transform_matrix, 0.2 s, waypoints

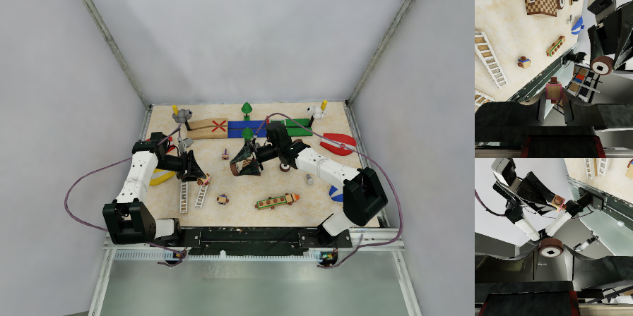R 201 46 270, -21 94 -26, -52 -33 -79, 51. L 190 180 208, 7 -83 -55, -6 -55 83, 31. Camera -156 12 972, 49 4 -87, 1 -100 -4
right matrix: 0.831 -0.517 -0.206 0.201 0.028 -0.331 0.943 0.046 -0.556 -0.790 -0.260 0.270; gripper: 0.051
left matrix: 0.996 -0.056 0.072 0.190 0.028 -0.554 -0.832 0.180 0.087 0.831 -0.550 0.208; gripper: 0.031

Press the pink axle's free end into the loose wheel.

right matrix: 0.822 -0.537 -0.193 0.205 0.014 -0.319 0.948 0.048 -0.570 -0.781 -0.255 0.273; gripper: 0.010
left matrix: 0.928 -0.358 0.105 0.194 -0.105 -0.519 -0.848 0.169 0.358 0.776 -0.519 0.230; gripper: 0.000
